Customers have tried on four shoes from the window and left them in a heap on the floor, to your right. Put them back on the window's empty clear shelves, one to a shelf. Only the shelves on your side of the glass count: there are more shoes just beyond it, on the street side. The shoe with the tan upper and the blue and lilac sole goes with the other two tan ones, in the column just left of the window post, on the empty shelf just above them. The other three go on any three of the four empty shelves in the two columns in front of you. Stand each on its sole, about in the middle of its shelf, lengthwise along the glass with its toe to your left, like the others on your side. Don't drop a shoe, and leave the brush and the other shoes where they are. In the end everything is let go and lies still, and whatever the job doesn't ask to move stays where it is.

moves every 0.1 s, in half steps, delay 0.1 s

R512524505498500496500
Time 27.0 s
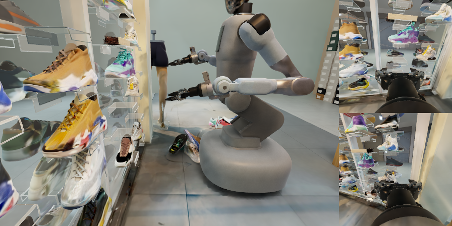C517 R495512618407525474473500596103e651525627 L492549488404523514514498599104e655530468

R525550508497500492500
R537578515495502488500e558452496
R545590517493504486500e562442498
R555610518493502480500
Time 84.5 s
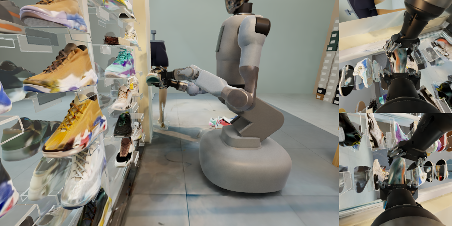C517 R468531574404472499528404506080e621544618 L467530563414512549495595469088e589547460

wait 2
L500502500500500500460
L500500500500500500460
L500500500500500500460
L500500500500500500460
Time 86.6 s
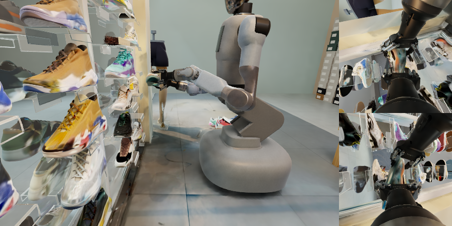C517 R468530574404472499528404506103e622543619 L467531563414512549496595469054e589547460

R524510500
R550516501
R573526515
R582526532498500500500e586468502 Le487494487
R554518578e571464517 L502484500508502499490e489494485
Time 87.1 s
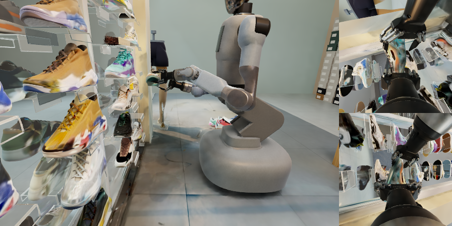C517 R481534577404471499529404506103e631539622 L467531563414512549496595469054e589547459

R522508615 L502466500516502499490
R504496618 L504446496524502496490
R503498596 L505438492530502496490
R503500568 L505438490528502498490
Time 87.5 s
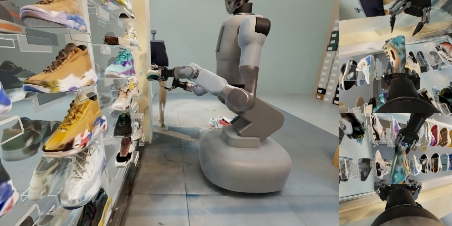C517 R484534598404471499528404507103e639533628 L468521563415506553497599484054e588546458

R502502552 L503448490526502496490e499498492
R502504524 L501462492520502497490e493496488
R501504510 L499468492512502499490
L500482494506500500490
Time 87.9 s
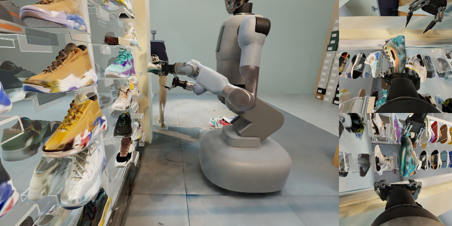C517 R484534604404471499528404506103e640531632 L469514562416500555500600499054e589546458

L500492496
hold
hold
hold
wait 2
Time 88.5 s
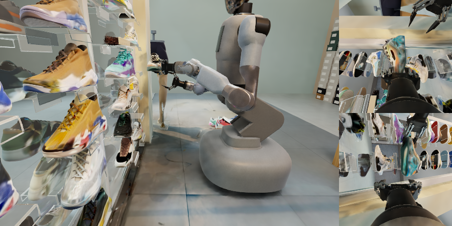C517 R484535604404472499528404506103e640531632 L469512561416500554499600500054e589546459

hold
L476500500502498500490
L450502499504498502490
L428502497
L418506496502496502490e441490510
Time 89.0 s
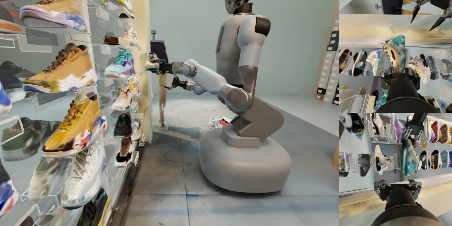C517 R484535604404472499528404506103e640531632 L462512562416498554499600502054e584546460

L419502496e436486504
L424504499
L426504501
L424500497
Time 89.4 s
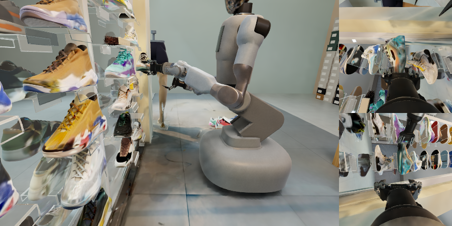C517 R484535604404472499528404506103e640531632 L447512562416497553498600503054e573543462

L421502493e438476502
L421502495e436472498
L432504497
L444508500
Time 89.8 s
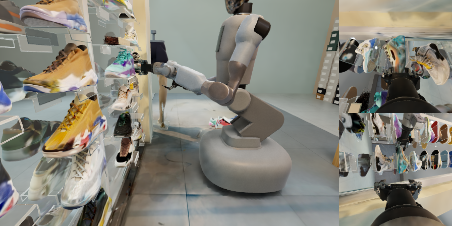C517 R484535604404472499528404506103e640531632 L433512561415496553497600503054e563540463

L468514500
L484518497e483488487
L494514496e489488483
L496508498
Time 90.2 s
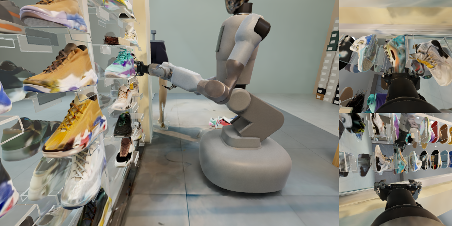C517 R484535604404472499528404506103e640531632 L429515562415496553498600503054e560538464

L496502498
L496502498
L496502498
L498504498
L498504498
hold
L498502498498500498528
L500502498498500498528
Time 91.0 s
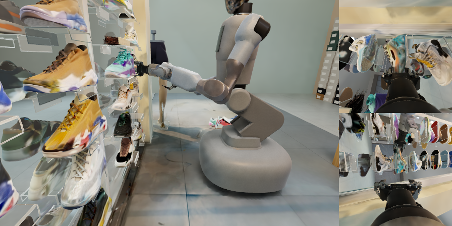C517 R484535604404472499528404506103e640531632 L429514562415497553498600503057e559538463

L500502500500500500523
L502504500500500500508
L502506500
L500506500
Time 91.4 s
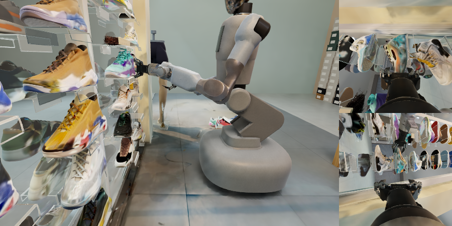C517 R484535604404472499528404506103e640531632 L429514562415496553497600503080e559537463

hold
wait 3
L521502488
L542504475
L567500459
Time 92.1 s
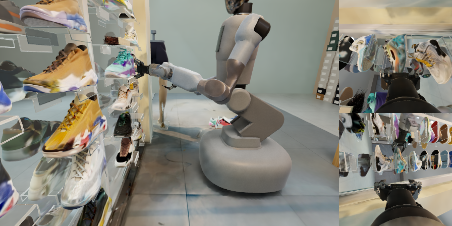C517 R484535604404472499528404506103e640531632 L432516559415497553498600502080e563538459

L579496454
L585494452
L587494454
L581496454
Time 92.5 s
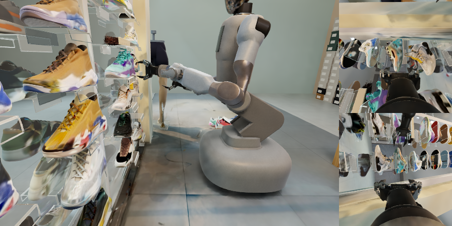C517 R484535604404472499528404506103e640531632 L448516549415498553498600502080e575539448

L575496459
L556494468
L543492479
L521492488
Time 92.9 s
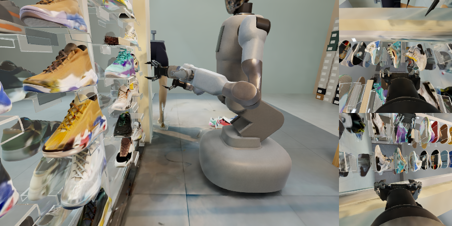C517 R484535604404472499528404506103e640531632 L460517542415498553498600502080e585537440

L508492495
L502492500
L502492500
L502494500
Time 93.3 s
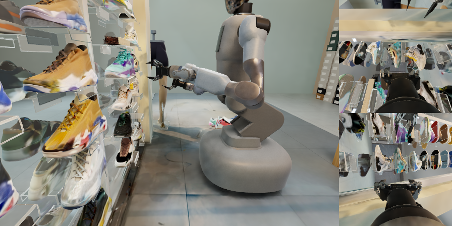C517 R484535604404472499528404506103e640531632 L461516542415497553498600502080e587537439

L500494500
L500496500
hold
hold
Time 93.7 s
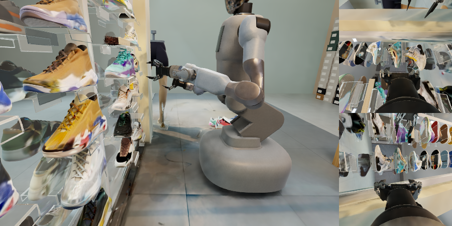C517 R484535604404472499528404506103e640531632 L461516542415497553498600502080e587537439

hold
hold
hold
hold
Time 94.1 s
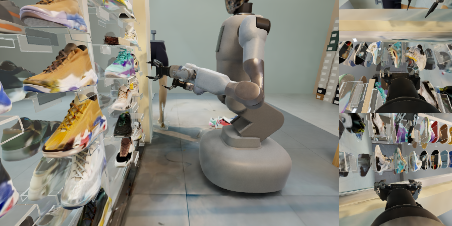C517 R484535604404472499528404506103e640531632 L461516542415497553498600502080e587537439

hold
hold
hold
hold
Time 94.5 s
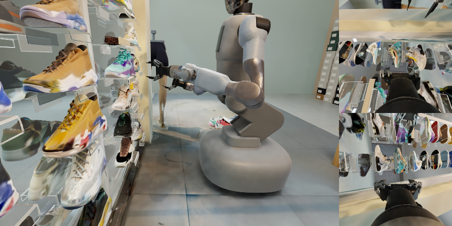C517 R484535604404472499528404506103e640531632 L461516542415497553498600502080e587537439

done
